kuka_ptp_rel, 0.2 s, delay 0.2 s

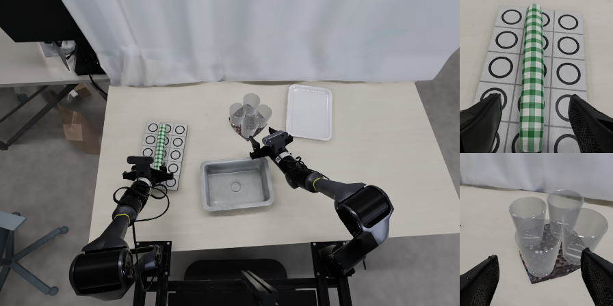R joints 11 107 -44 7 -35 -1, 414 -73 129, 82 41 -40, 44 -90 -3, 73. L joints 5 80 -20 40 -11 -35, 306 315 98, 71 -1 -71, -2 -100 0, 65. Camera 11 59 981, 36 -2 -93, 0 -100 2

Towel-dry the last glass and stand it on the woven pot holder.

R: GRIP(71.5)
L: PTP_REL {A1 -0.02, A2 0.01, A3 0.02, A4 -0.11, A5 -0.09, A6 0.52}
L: GRIP(65.1)
